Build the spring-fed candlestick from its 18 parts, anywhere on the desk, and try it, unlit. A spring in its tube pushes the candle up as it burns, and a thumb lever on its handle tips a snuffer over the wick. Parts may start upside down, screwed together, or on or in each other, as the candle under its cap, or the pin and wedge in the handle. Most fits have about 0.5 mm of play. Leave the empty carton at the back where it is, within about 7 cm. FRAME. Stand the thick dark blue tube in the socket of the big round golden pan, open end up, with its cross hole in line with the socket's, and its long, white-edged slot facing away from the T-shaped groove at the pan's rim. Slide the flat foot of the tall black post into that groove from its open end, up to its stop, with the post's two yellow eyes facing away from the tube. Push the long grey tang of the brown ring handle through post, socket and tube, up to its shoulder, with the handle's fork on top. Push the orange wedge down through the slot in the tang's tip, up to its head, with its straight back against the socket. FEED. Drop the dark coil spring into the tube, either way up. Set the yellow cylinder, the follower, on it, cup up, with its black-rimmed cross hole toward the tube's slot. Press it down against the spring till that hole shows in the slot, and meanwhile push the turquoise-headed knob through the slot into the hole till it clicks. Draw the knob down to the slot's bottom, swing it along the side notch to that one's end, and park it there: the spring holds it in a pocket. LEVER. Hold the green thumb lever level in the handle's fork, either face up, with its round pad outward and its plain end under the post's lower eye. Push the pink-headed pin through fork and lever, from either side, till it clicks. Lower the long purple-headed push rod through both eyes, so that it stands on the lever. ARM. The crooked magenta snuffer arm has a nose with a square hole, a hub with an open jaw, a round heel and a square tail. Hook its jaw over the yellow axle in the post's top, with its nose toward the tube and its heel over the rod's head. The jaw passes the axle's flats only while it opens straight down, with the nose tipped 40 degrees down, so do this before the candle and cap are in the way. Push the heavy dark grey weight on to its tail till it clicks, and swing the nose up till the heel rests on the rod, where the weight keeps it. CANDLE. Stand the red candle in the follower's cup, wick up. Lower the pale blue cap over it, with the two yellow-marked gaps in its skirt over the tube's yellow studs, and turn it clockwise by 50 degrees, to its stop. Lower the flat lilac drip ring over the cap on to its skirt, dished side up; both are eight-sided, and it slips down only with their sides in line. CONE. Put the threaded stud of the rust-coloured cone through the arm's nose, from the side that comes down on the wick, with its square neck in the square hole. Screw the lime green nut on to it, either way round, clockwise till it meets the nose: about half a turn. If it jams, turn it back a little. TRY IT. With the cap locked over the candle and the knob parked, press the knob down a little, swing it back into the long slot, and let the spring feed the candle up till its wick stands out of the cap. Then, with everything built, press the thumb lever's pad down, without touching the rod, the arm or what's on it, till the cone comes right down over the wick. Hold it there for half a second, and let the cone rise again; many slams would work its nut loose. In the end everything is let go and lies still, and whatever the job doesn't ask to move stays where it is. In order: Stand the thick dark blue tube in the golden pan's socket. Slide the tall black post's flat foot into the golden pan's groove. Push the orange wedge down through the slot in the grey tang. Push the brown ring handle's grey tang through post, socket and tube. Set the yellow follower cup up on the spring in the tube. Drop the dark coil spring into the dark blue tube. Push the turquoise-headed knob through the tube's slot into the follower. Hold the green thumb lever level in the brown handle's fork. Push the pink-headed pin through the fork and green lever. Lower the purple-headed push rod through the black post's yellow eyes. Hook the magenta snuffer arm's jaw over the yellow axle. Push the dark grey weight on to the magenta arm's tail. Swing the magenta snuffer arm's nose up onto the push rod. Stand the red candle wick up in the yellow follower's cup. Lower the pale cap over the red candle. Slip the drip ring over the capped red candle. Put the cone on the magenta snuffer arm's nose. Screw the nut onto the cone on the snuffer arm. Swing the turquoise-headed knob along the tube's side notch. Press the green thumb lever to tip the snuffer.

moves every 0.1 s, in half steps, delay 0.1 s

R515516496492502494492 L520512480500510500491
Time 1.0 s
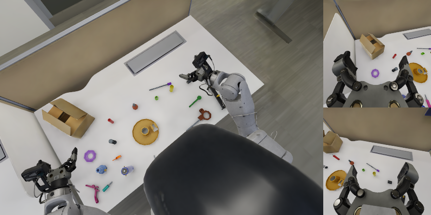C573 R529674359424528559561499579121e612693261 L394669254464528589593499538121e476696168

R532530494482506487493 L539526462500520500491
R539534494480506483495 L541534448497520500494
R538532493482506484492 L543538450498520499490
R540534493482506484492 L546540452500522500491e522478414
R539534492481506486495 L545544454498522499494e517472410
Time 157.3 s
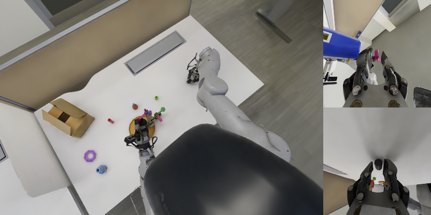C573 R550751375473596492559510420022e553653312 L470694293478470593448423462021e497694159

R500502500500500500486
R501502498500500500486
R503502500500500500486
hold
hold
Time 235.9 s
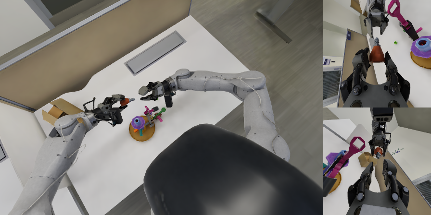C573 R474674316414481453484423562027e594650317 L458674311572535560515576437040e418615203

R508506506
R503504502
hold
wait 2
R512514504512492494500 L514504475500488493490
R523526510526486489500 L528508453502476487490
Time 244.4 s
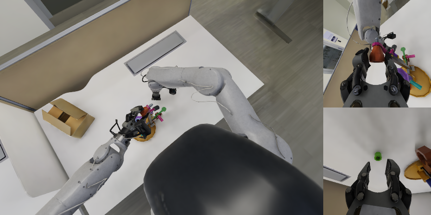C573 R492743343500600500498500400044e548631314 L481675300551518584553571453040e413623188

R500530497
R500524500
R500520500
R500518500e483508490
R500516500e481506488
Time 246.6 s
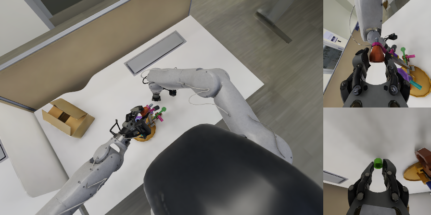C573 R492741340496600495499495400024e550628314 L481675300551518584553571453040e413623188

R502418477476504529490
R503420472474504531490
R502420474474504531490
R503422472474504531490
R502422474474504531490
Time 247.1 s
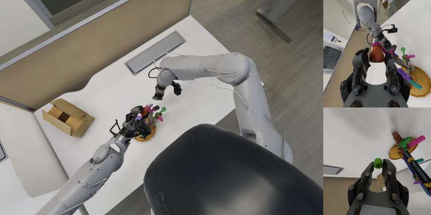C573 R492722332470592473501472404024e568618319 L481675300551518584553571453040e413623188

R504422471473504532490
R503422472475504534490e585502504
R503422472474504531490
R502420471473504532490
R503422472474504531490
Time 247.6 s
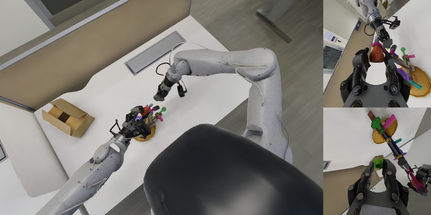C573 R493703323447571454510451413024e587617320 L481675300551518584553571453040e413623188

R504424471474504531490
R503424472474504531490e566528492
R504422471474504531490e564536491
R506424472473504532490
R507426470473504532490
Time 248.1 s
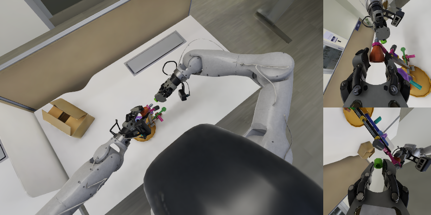C573 R493684315430541442523437426024e600622318 L481675300551518584553571453040e413623188

R506426469474504531490
R499452474483502520490
R495478484493500510490e515528496
R492490487495500506490e510530497
R493490490495500506490
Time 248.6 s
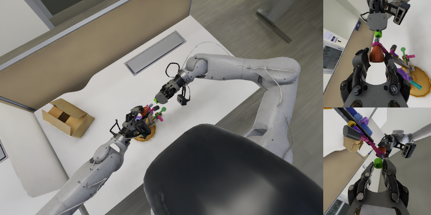C573 R493673310424522439533432435024e606626317 L481675300551518584553571453040e413623188

R493494490
R493490490498500503490
R491492488498500503490e504516498
R496496492e504516498
hold
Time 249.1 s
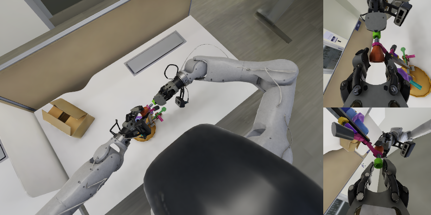C573 R491672307423518439534431436024e607629317 L481675300551518584553571453040e413623188

hold
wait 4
R502498501
hold
R497500498
R492500494
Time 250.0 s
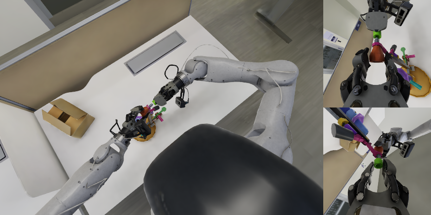C573 R491672307423519439534431436024e608630316 L481675300551518584553571453040e413623188

R487502490
R487502488e496518502
R487502488e497520500
R488502489
R489504492
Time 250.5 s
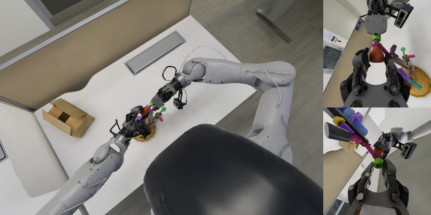C573 R488672305423519439534431436024e607632317 L481675300551518584553571453040e413623188

R493502492
R498500496
R498500496
R500500500
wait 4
R500500500463510472490
R497500498428518443490
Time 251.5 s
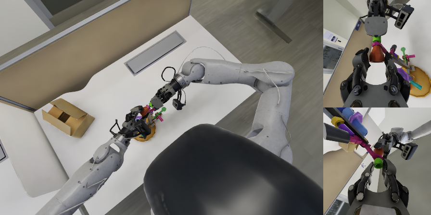C573 R488672305423518439526422444024e606632317 L481675300551518584553571453040e413623188

R496502495416518432490
R496500495415518433490
R498500496417520435490e504512498
R500500497417520435490e507516498
R502500497414520435490 L504500498
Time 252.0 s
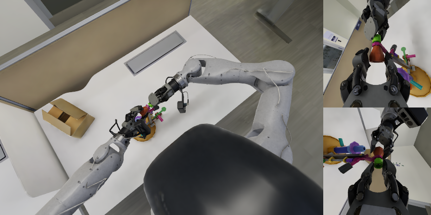C573 R487673305422518440463409519024e606631317 L480675300550518585553571453040e413623188

R501500498417520435490 L504500498
R500500497417520435490
R497500498417520435490
R494502495417518435490e494504501
R496502495417518435490e490492503
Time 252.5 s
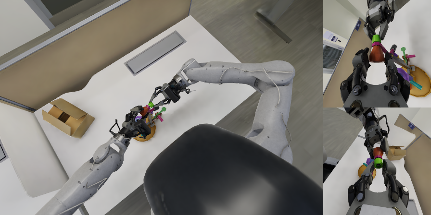C573 R487673304422518440438485577024e605630317 L480675300550518585553571453040e413623188

R501500496415518433490
R504500498408520426490 L506500499
R504500498399522419490e470436507 L506500499
R507500498387524410490e472444504 L506500499
R511498498373526402490e478458503 L507500498
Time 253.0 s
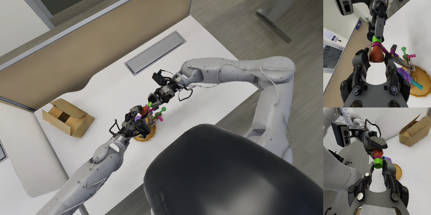C573 R486673304421518441458554573024e602625318 L480675301550518585553571454040e413623188

R512498497362528394490e486470502 L508500496
R516496495350530387490e492484501 L511498496
R519494492341530385490e497494500 L511500496
R522492487337530387490 L511500496
R522490487344528395490 L509500494
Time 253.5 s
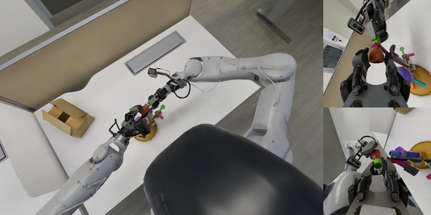C573 R486673306421522443522597506024e601622318 L480675301550518585553571454040e413623188

R516490489382522421490 L504502495
R500500500500500500490 L494502501
R500500500500500500490 L492502504
R501498498473506482490 L494502501
R504500498486502492490
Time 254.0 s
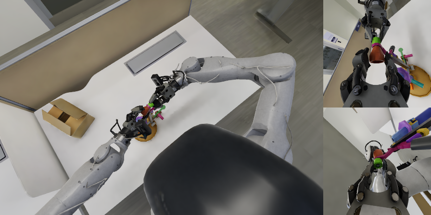C573 R487673305422520441549578462024e600621318 L482675300551518584553571453040e413623188

L496502502
L496502502
R501500498500500500514 L496502502499498502514
R501500498500500500512 L496500502499498502514
R502500501500500500509 L500498500500500500511
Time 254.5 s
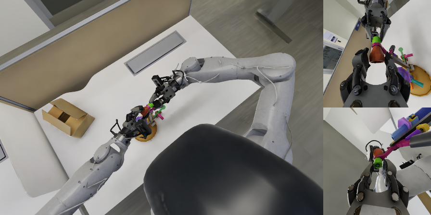C573 R487673305422520440549578461033e601621318 L481676300550519584553571453051e413623188

L504494498
L503496500
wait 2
R524496518503498500500 L486494475
R549492535 L470490450501498498500
R542492537 L468492456
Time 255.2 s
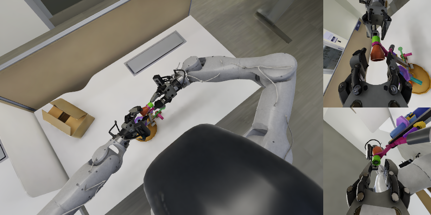C573 R492672307423520439550578463034e602621318 L478674296550518585553571453053e413623184

R537508528511498498500 L474498465505488494500
R542520521521490496500 L471498468508482489500
R538534519529486494492 L473510470508476483500
R530542513532486494492e507504498 L474510478512470481500
R524548508533484492490e502506501 L481516478508470479500e503546480
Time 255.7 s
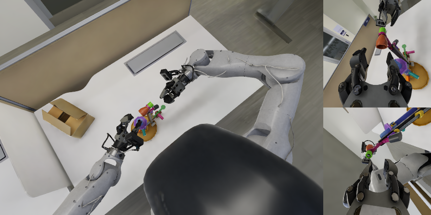C573 R502679312430536438556581484028e606620316 L470673289535505594567568471053e412627173

R520552510532484494494 L481520478507472478500e505550484
R514556511532484494491 L480516480510470477500
R511560508533484492494 L481518478508472476500
R507564508533482492491 L488522479506474475500
R503564510533482492494 L484520481508472476500
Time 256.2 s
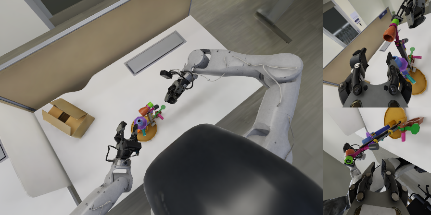C573 R506694315442558443561578517016e603620317 L463676284508493599584554497053e414639170

R497570510533482492493 L487522480506474475495e519572484
R496574509533482492495e470514510 L487524480508476473495e533594452
R496546502519488494500e482516507 L488518486505484484500
R492542501515490496500 L485522486502482484500
R487560510524486495500 L481518486504478478500
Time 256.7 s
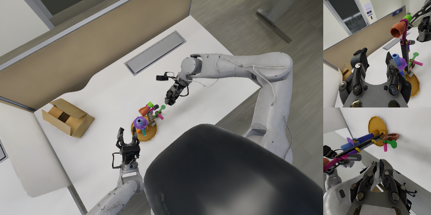C573 R506709318452574453561567542007e597622319 L461679281488486598591538516048e420655164

R489550504519488494500 L488520486503484480500
R493552500514492495493 L488522486503484480500
R490564503515492496493 L485524484504480475500e561568456
R494552498510494497500 L491522486502484481500
R496522495e493518502 L490530483500484477495
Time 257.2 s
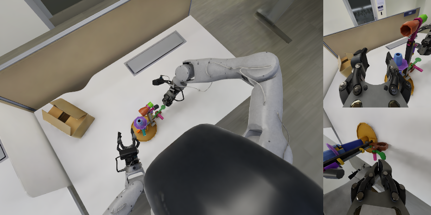C573 R504723320457582461560558556000e590623321 L458684277471488595593520531048e431669156

R498504499e503512500 L489532482502482471495
L496546479496482465495
L501552478492484464500e563538463
L510554480485492466500e555528464
L516558482481496468500
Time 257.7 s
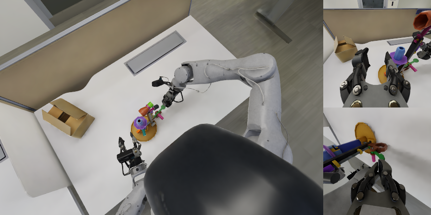C573 R503723320457582461559558556000e589625321 L457695273458503591591496542042e442677150

L524556485478500473495
L533554490472506477495
L535550494468510483495e512504491
L535544496468514489500e514506495
L535542496469512492500
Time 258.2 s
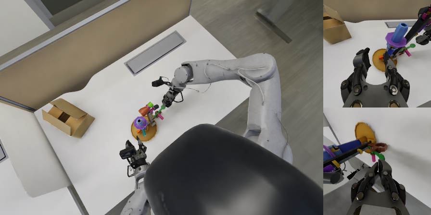C573 R503723320457582461559558556000e589625321 L465709271467534588592490538036e445678148

L537538500468514496500
L537530508470516500500
L531522508476514502500e514520521
L522514507485510504500e531524506
L515518504490504500500
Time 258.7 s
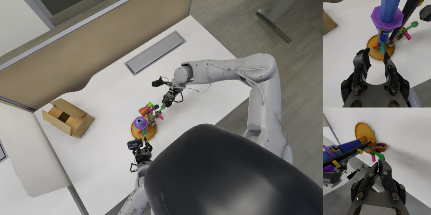C573 R503723320457582461559558556000e589625321 L473718271477555580596499528036e445681153

L514518505493502500500
L511514506e534518495
L509512504e541520488
L507518500496500499500
L509516502
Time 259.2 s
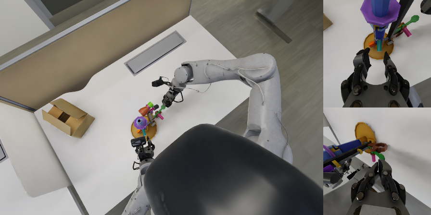C573 R503723320457582461559558556000e589625321 L476721272478558578596500527036e452685152

L509512504497502500500e528512496
L508510503e532512491
L501508498
L498504499
hold
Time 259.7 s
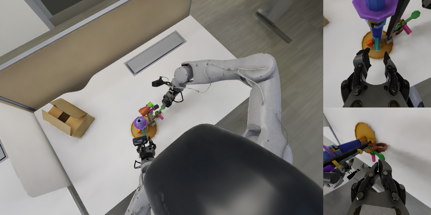C573 R503723320458582461559558556000e589625321 L477723273479559578597501526036e456687152

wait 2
L498510509
L497516518497500500500
L494514521
L494510521e520512510
L495510516e524512505
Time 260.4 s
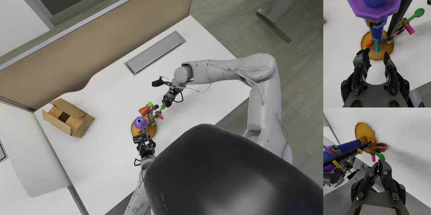C573 R503723320458582461559558556000e589625321 L477726277479560577597501525036e457688155

L494510511
L494508511
L498506509
L498502509
L497504510
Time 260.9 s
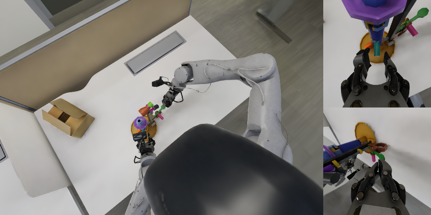C573 R503723320458582461559558556000e589625321 L476728279479560577597501526036e460690156

L497502508500500500465
L498498503500500500465
L499498502500500500478
L499498502500500500485
L499496502500500500485
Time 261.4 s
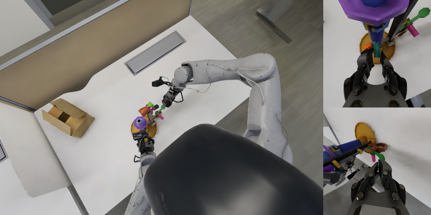C573 R503723320458582461559558556000e589625321 L476729279479560577597501526016e460690156

L499496502500500500485
Le508502499
Le510502497
hold
hold
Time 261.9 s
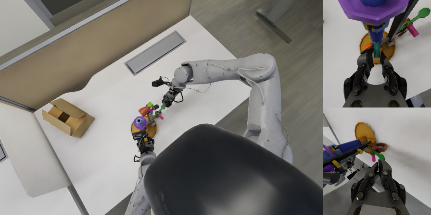C573 R503723320458582461559558556000e589625321 L476729280479561577597501526016e460690158

L500502500485500496490
L500504503469500492490
L498502509475500494490
L497502510488500496490
L498508506491500498490
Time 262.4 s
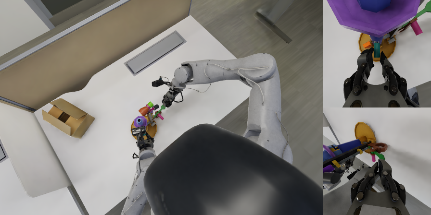C573 R503723320458582461559558556000e589625321 L476729280482573566597501526016e459691164

L499510502491500498490
L500500500500500500490
L500500500500500500490
hold
hold
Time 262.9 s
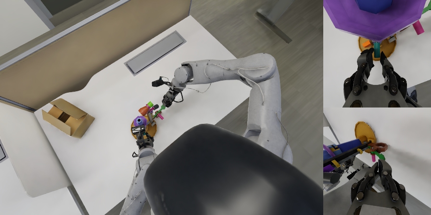C573 R503723320458582461559558556000e589625321 L476730280482575564596501526016e459692165

hold
hold
L493502500500516500490
L487502498500534500490
L479500494500540500490
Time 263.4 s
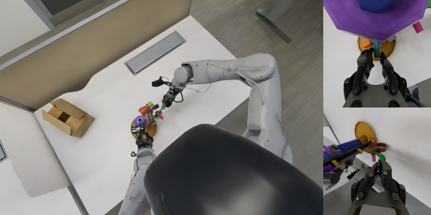C573 R503723320458582461559558556000e589625321 L475730280490575565599500514016e455690164

L476500495500538500490
L477500498499538502490
L477502498499538502490
L477502500500538500490
L478502506500540500490
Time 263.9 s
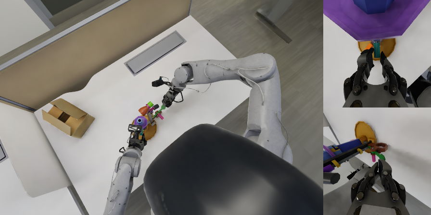C573 R503723320458582461559558556000e589625321 L470730279514575565598500478016e443683162

L480500510500540500490
L482500511500538500490e477486528
L483502510500538500490e480488530
L483500510498536499490
L484500511498534499490
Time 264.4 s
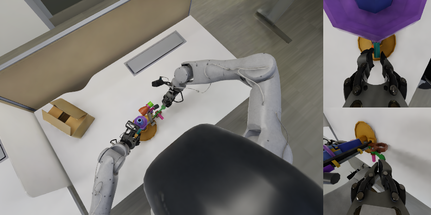C573 R503723320458582461559558556000e589625321 L466730281537575555583500445016e436678168

L487502510500530500490
L492502511500524500490
L493502512500524500490
L493502512500526500490
L493500512500524500490
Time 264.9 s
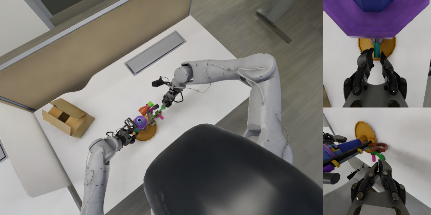C573 R503723320458582461559558556000e589625321 L463730283549575544566500425016e432675176

L497500508498512499490e481478526
Le484482511
L498502499
hold
L500500500
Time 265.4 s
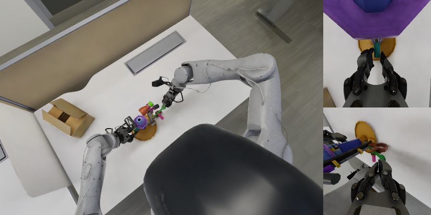C573 R503723320458582461559558556000e589625321 L463730284552575541562500421016e430673181

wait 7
L500496500
L500490500
L503484502
L503484502e479474504
L504486505e478470506
